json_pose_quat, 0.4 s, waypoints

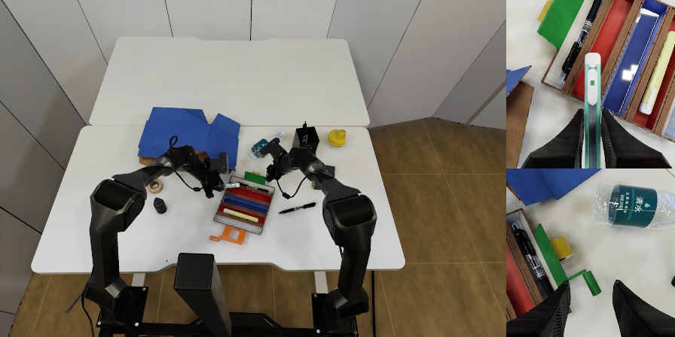R 443 -125 95, 38 29 -88, 73 -68 9, 38. L 381 59 64, 7 -45 -89, -99 -16 0, 14. Camera -144 -48 997, 54 0 -84, 4 -100 3
{"right": {"position": [0.443, -0.125, 0.095], "rotation": [0.057, -0.883, -0.399, -0.242], "gripper": 0.038}, "left": {"position": [0.381, 0.059, 0.064], "rotation": [0.154, 0.740, -0.630, 0.178], "gripper": 0.014}}

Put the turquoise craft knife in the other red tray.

{"right": {"position": [0.484, -0.167, 0.114], "rotation": [0.057, -0.897, -0.303, -0.317], "gripper": 0.037}, "left": {"position": [0.379, 0.006, 0.069], "rotation": [0.171, 0.667, -0.706, 0.164], "gripper": 0.000}}
